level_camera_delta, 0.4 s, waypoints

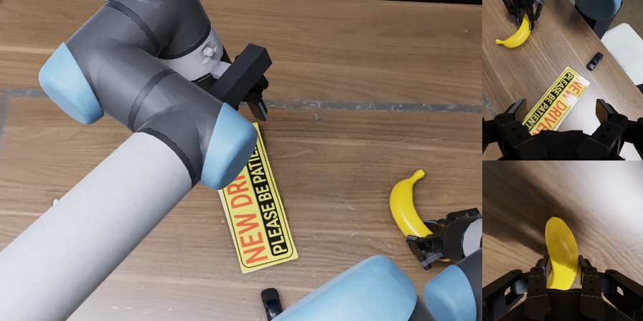R 312 990 275, -28 90 34, -78 0 -62, 33. L 0 750 344, 35 90 -26, -60 0 -80, 85. Camera 1025, 0 92 38, 100 0 0

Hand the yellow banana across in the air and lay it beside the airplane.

R421414516500461500467 L500500500500500500500
